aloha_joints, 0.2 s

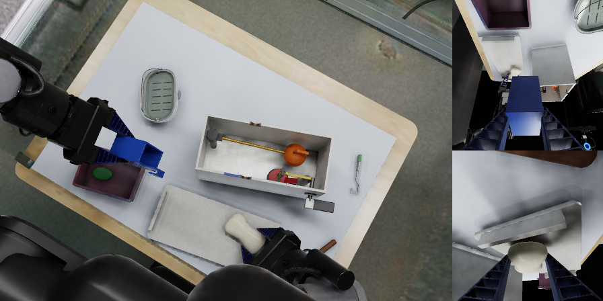R joints -1 -22 41 -96 -36 49 42, 193 1 35, 11 49 -87, -97 22 0, 50. L joints 18 49 18 -104 95 85 -1, 213 300 226, 11 -63 -77, 98 18 0, 42. Camera 149 44 1125, 17 10 -98, 50 -86 0
[0.307, 0.851, 0.318, -1.822, 1.660, 1.488, -0.017, 0.41, -0.019, -0.388, 0.708, -1.678, -0.623, 0.857, 0.726, 0.49]

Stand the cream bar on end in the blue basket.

[0.304, 0.850, 0.319, -1.815, 1.666, 1.490, -0.013, 0.30, -0.019, -0.388, 0.708, -1.678, -0.623, 0.857, 0.726, 0.10]
